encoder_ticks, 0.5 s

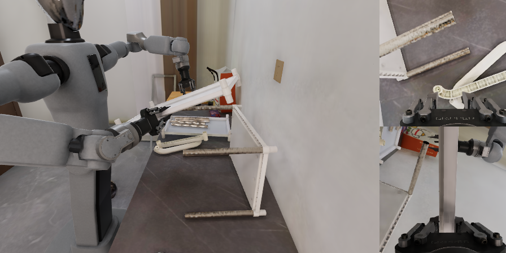R joints -128 4 65 121 -52 15 38, 400 -149 389, 48 88 7, -39 14 91, 21. L joints 116 15 -80 -108 -21 15 69, 450 287 287, 21 -27 -94, -94 22 -27, 40. Camera 514 -856 646, -5 91 -41, 100 6 0
589,2092,2784,3424,1462,2224,2476,21,3369,2220,1137,818,1804,2223,2838,40

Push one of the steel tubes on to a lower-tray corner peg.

589,2092,2784,3424,1462,2224,2476,0,3401,2026,1185,841,1787,2376,2740,40
